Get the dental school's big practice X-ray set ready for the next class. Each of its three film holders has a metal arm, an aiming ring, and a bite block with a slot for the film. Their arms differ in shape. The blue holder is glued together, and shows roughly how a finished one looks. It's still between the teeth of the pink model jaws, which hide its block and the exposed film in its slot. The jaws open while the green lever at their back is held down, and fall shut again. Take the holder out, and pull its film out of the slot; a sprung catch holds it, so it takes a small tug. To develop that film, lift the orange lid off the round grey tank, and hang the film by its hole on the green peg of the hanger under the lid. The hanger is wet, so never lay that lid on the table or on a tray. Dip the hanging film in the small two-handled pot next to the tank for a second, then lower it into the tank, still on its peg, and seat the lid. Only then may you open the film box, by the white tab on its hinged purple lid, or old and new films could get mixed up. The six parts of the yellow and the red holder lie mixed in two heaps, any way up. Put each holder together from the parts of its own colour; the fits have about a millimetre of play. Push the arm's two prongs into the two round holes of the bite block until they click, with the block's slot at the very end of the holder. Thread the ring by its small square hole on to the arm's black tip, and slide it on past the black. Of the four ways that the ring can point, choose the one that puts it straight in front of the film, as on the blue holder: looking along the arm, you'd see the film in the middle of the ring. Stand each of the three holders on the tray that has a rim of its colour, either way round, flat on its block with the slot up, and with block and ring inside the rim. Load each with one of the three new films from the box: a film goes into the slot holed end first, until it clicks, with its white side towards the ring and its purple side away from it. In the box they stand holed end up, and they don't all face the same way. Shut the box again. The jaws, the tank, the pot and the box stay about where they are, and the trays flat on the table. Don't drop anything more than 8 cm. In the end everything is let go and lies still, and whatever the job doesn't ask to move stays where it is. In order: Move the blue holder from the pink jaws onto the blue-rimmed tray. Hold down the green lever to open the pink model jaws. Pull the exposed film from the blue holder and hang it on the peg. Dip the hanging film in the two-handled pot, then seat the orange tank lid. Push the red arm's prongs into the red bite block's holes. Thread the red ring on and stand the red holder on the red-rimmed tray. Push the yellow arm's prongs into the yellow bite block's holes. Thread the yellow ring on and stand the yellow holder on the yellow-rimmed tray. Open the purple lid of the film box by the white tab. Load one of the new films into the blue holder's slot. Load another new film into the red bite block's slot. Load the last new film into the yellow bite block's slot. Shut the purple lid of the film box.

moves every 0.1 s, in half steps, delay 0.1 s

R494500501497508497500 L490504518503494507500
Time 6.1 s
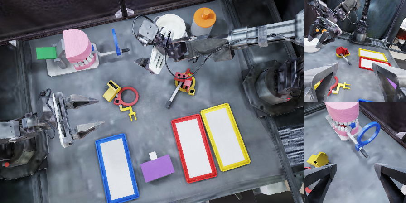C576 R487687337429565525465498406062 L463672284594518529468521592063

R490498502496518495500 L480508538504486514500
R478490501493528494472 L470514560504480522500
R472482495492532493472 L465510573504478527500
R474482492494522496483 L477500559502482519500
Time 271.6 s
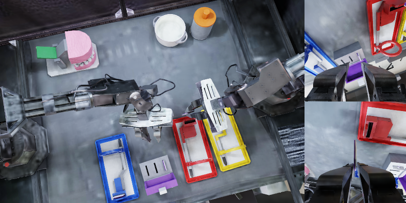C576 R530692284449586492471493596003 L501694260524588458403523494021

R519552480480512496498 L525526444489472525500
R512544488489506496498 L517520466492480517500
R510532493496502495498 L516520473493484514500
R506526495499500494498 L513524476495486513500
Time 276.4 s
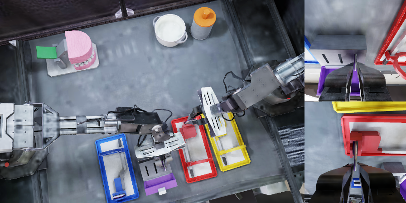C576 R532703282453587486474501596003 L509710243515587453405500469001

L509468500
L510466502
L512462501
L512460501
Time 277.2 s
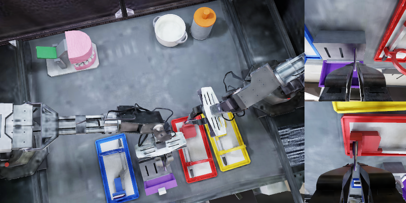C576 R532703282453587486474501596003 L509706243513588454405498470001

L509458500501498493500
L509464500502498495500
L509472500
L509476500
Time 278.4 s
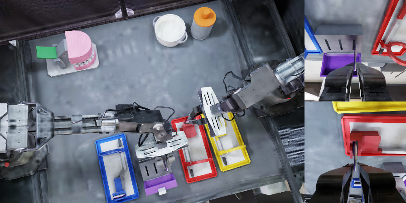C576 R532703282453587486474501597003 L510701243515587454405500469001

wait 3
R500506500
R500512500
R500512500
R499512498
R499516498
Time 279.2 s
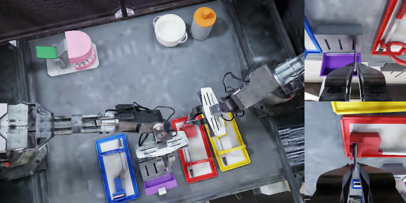C576 R532705282453587486474501597003 L510701243515587454405500469001

R499514498
R500508500
R503506501
R503508501
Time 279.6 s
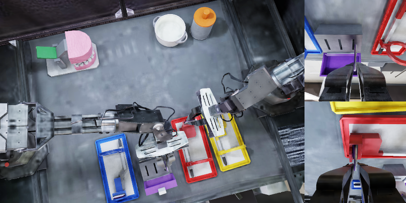C576 R531706282453587486474501596003 L510701243515587454405500469001

R503506501
R503506501
R503504501
R503502501
R503500501
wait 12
R501502502500500500514 L496498506503504492500
R501502502500500500509 L492496512509510485500
R500500500498500501506 L483496521513518476500
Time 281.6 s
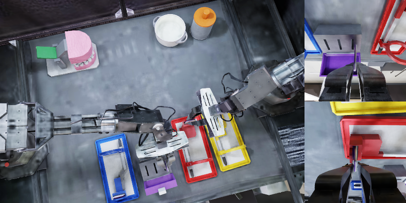C576 R532707282454588487474501597012 L510700243518588455404505472001

R496496495 L477496531516522473500
R496494495 L474498539517522470500
R497494497 L474500543517522470500
R498474496 L474502543517522470500
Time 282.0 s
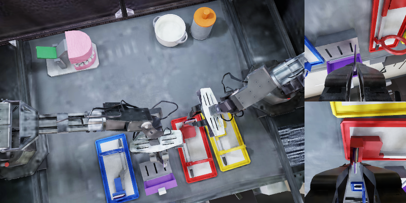C576 R532707282454588486474501597012 L507699248528587460404525488001

R499452498 L471504542518522472500
R493432499506494504500 L470506540518522472500
R488420497512488508500 L471506542517522470500
R483430497522478510500 L471510542517522470500
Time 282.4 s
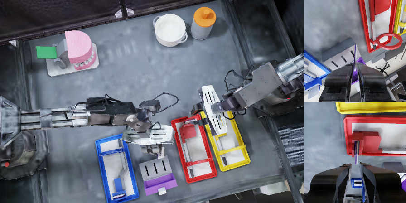C576 R532699283454588488472498596012 L503698254539585464410544507001

R482442495528472513500 L471510542517520470500
R480456496531470514500 L469512543518520472500
R480462496531468514500 L468514541516520473500
R480468496533468514510 L468516541516520473500
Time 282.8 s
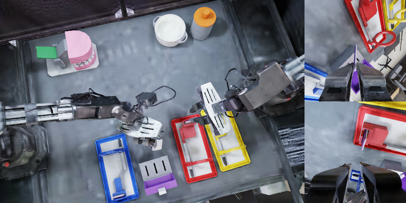C576 R530693284450587496457479588012 L499699261550580466423559525001

R481472498534468515510 L470516540516520473500
R480478496534468515506 L469518538514520474500
R480482496535468515500 L471518538514518474500
R481486498534468513500 L470520536513518476500
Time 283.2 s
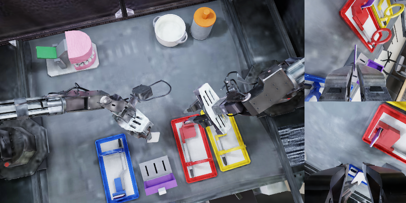C576 R528690285444583503446462575021 L496699267559573466438568540001

R481486498534466513500 L471520533513518476500
R481490498534466513500 L471522533513518476500
R483494497534466513500 L469522534513518476500
R486500498536468512500 L468524535511520475500
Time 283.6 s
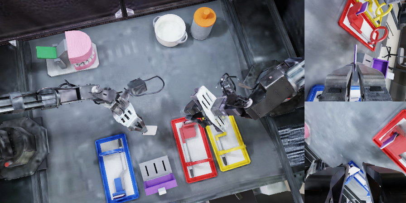C576 R524688285437577508437443552021 L493701274567565465460572556001

R487502500536468512500 L467526533511520475500
R487502500539466513500 L469530532511522475500
R486502498537466514500 L470534529511522475500
R486504498536466512500 L470536529511522475500
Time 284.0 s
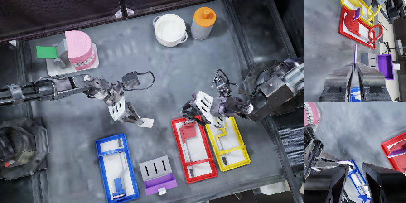C576 R522688286430570512434430528021 L490702280573555460483571568001

R486506498536466512500 L471536529511522475500
R484506499538466511500 L475532527511522475500
R486508498539466513500 L476532524511524475500
R484510499537466514500 L490526520510520478500
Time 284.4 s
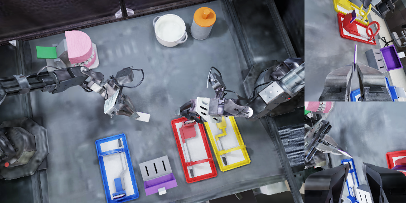C576 R519690287423563512437423500021 L486705286576546454506565576001

R484510499537466514500 L503518521507516481500
R482512499536468512500 L505512511504508489500
R481512502536468512500 L501510506
R479512503536468512500 L498510501
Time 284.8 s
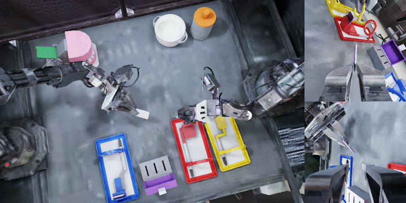C576 R517692287418556509443421476021 L487706288576542451516561578001

R479514503537468514500 L498510501
R479516503537470514500 L496512502
R479518503539468513500 L496512500
R475516503537468514500 L496508502
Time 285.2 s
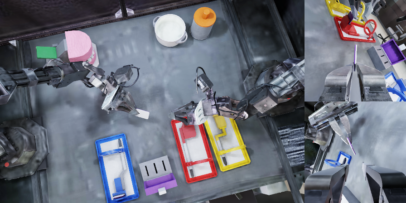C576 R513695287412548504457427447021 L487707288576542451517561577001

R473518504537470514500 L498504501
R470520501533472514500
R471516498527476512500
R473514499522480510500
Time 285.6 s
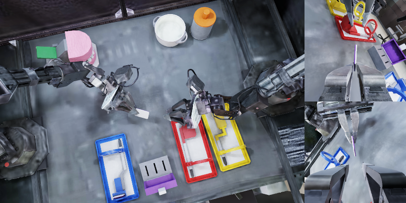C576 R509700288410543498472437428021 L487707289576542451517561577001

R482504499514488507500
R483500497508492507500
R480496494505494506500
R476496496503494507500
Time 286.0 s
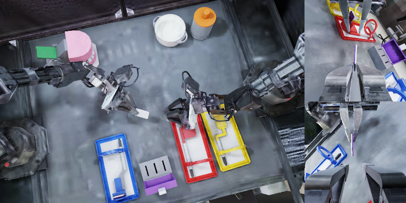C576 R507702288409542495477442422021 L487707289576542451517561577001

R474494496503496507500
R477496497503496505500
R478492495503496507500
R483492497501498506500
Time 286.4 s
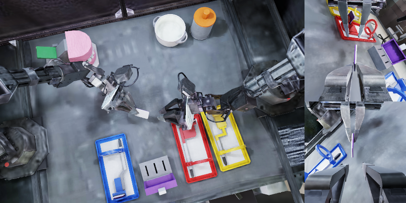C576 R504704288409541494480444420021 L487707289576542451517561577001

R488488499
R490488498
R490486498
R490486498
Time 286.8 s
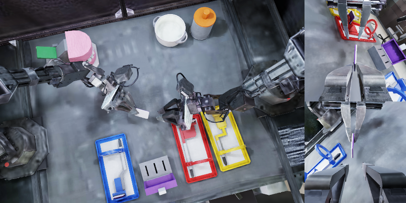C576 R504704287409541494480444419021 L487707289576542451517561577001

R490486498
R493490499
R497492497
R497496499
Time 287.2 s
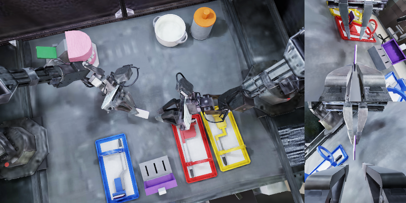C576 R503703287408539494481443420021 L487707289576542451517561577001

hold
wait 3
R487504500
R475508498
R473510499501502497500
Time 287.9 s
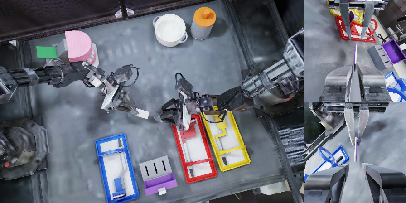C576 R501702287408538494482443420021 L487707289576542451516561577001

R478512499
R482510499
R483510501
R487510501
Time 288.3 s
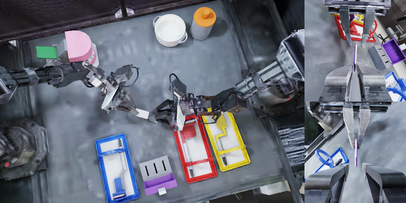C576 R497704287408539495480443420021 L487707289576542451516561577001

R487508500
R486508498
R487506500
R494506501
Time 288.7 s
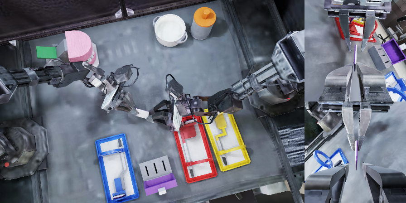C576 R495705287408539495480443420021 L487707289576542451516561577001

R497506499
hold
hold
hold
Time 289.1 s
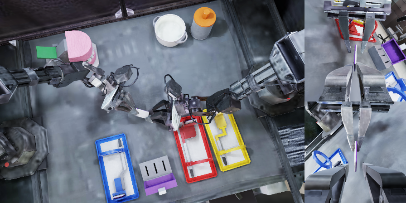C576 R494705287408540495480443420021 L487707289576542451516561577001

hold
R502502499500500500479
R502500499500500500479
R502500499500500500491
hold
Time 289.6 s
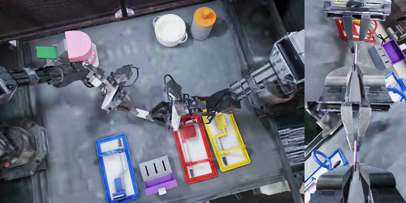C576 R494705287408540495480444420003 L487707289576542451516561577001

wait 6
L502500499500500500515
L501500497500500500515
L500500500498500501512
hold
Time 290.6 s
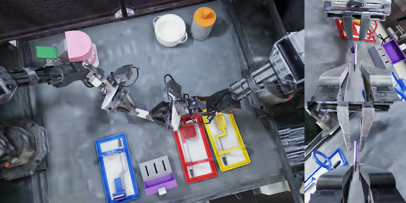C576 R494705287408540495480443420003 L487707289576542451516561577014

hold
hold
hold
hold
hold
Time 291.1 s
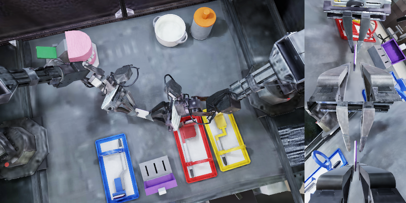C576 R494705287408540495480443420003 L487708288576542450516562577015

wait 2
L485488511
L469478523
R508486494501496493498 L449468523506506499500
R520472486503492488498 L439460515514514502500
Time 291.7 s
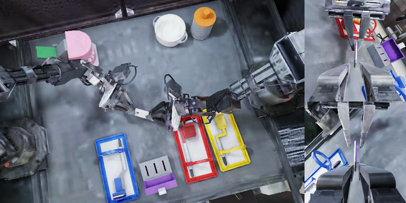C576 R494705287409540495480444420003 L484706290575542450517562577015

R536468473505484478498 L448466488522522505500
R550476460504476470498 L465472468528528507500
R558486449504470465498 L481480454530532508500
R562492447504468465498 L493484446531534510500
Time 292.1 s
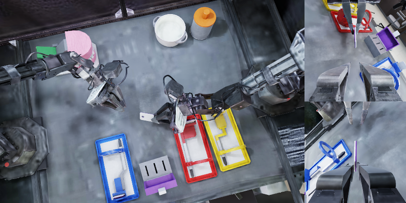C576 R501700282418555486481449416003 L475701289566553446526551582015

R562496449502466466498 L504484446533534509500
R563494451503466468498 L512482450534532506500
R561494456505466469498 L519482451534532506500
R561494461506466471498 L523482454534532506500
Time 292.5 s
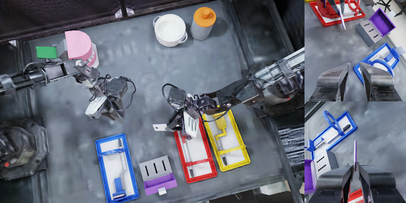C576 R513701274435571473487454412003 L476699279551566445539539583015

R563494464508464470498 L527480454534534506500
R563492469507466468498 L532480454535534504500
R563492480509468467498 L536480455535534504500
R566492485512468468498 L540480453533532505500
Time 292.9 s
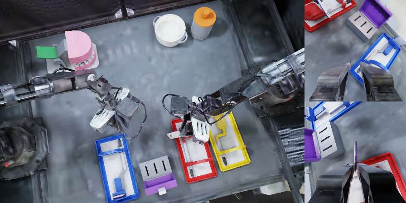C576 R524701270457584466496461408003 L479698271535579450554527580015

R564492495514468469498 L543482454533532505500
R562492500514470469498 L543486454531532505500
R561490507516472468498 L545488455531534505500
R559490514518472467498 L550488455531534505500
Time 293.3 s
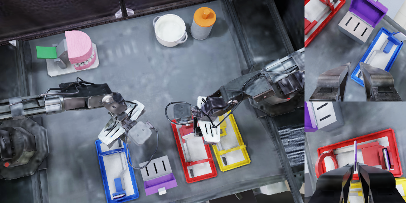C576 R536701271481593469505469405003 L486695264522589459568516572015

R557486522519474469498 L552488456532532507500
R555484528520474467498 L552486456532532507500
R551482534522476466498 L556486459531532505500
R547482540524478465498 L560484457531534505500
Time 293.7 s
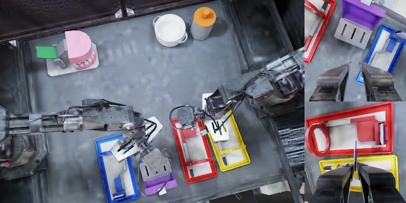C576 R546699275504598479515479403003 L494694256509596473580508559015

R543486546525482464498 L563484460531532505500
R540484548526484466498 L562482463531532505500
R532484549526486466498 L563482464530532504500
R525484546524486467498 L559482471528528503500
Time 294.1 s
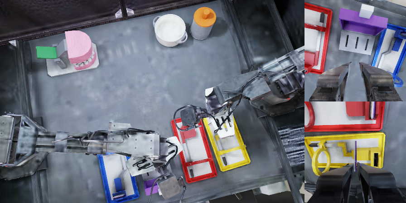C576 R554697283525597495522490403003 L503693250500600490590504543015

R516488535519490474498 L547484478521522502500
R511492533518492476498 L539484484515518500500
R507496530516492477498 L534482489513514499500
R505498531516494477498 L532482492512512497500
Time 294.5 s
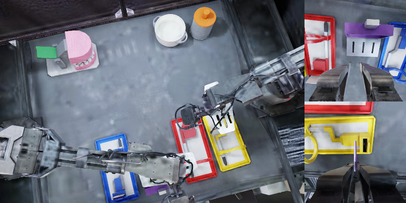C576 R557695288538592508527497404003 L510693247496600501594504534015

R503498521510496484498 L523484492507508497500
R500504513506498489498 L516484491504506494500
R499510507505498491498 L510484493501504493500
R497512508505498491498 L509486496500504496500
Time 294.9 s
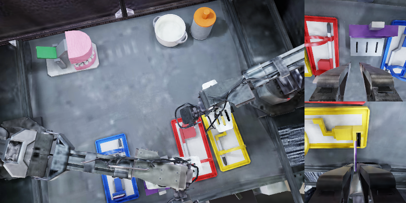C576 R558696291544589513529500404003 L512692247495600505595503531015

R497514508505498491498 L509486496
R499514507503498492498 L507484497499502494500
R498510505502500495498 L505488496
R497504503 L503490497
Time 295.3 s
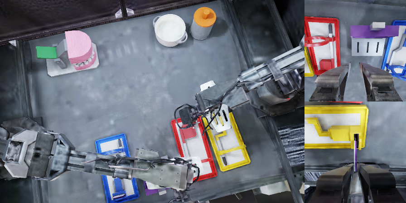C576 R558698292546587515530501405003 L513692247497600504595502530015

L499490498
L498490501
L498492501
hold
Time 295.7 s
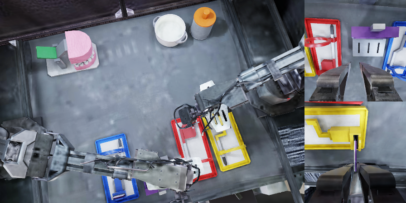C576 R558699292547587515529501404003 L513690246498600504595501530015

hold
hold
hold
hold
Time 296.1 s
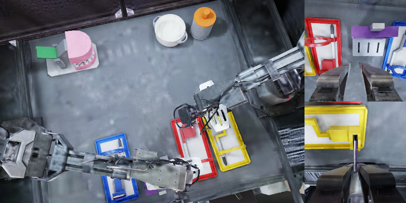C576 R558699292548587516529501404003 L513691246498600504595501530015

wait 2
R499506498
R499512498497498499498
R499512498
R500510500
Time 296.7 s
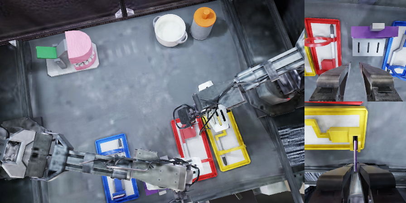C576 R557700292547587515530500405003 L513691246498600504595501530015

R503510501
R504510500
R504512500
R507512501
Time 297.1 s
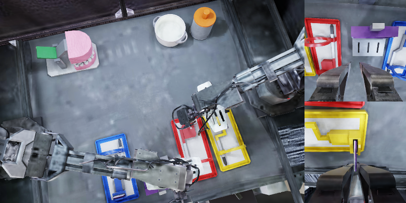C576 R556701292547587515530500405003 L513691246498600504595501530015

R507512501
R507512501
R507512501
R510510502
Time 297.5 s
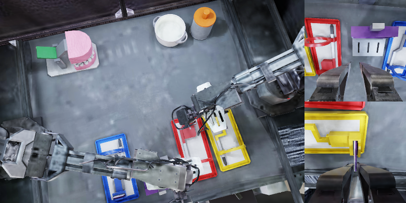C576 R556702292547587515530500405003 L513691246498600504595501530015

R510508502
R507506501
R507506501
R507506501
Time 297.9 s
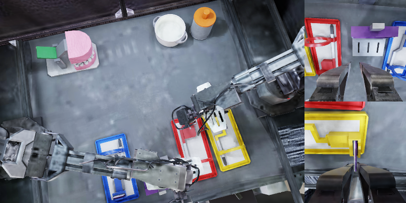C576 R556703292547587515530500405003 L513691246498600504595501530015

R507506501
R507504501
R504500500
hold
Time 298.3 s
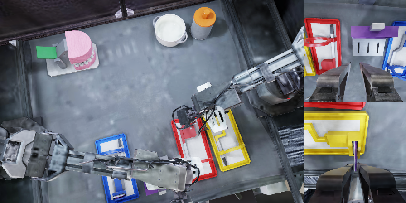C576 R557703292548587515530500405003 L513691246498600504595501530015

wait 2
R502506499
R502512499
R500512500
R498514501
R498514501
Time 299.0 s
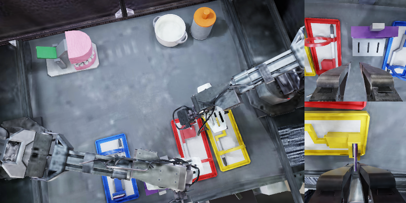C576 R557705292548586515530500405003 L513691246498600504595501530015

R498512501
R498508501
R500506500
R500506500
R500506500
R499506503
R499506503
R498502501
R500500500
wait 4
R498502501502502499514 L498484490
R498502501500502500509 L495470480
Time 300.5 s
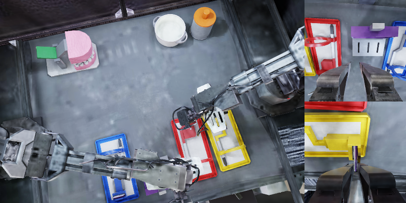C576 R557706292548586515530500405005 L513691246497600505595501530015

R498500501500502500505 L492466453500500500523
L488468431499500498523
L490478436499500498513
L489492433
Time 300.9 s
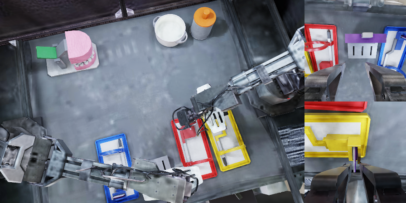C576 R557706292548586515530500405011 L510686237496600505596503529037

L488500431
L492504449
R500480500 L493520466
R500460500 L493534481
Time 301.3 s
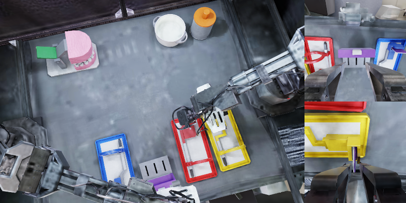C576 R558706292549586515530500404011 L508687227497600504596502528037

R509452505 L498526496
R517456508 L499512498
R521466508
R525484511
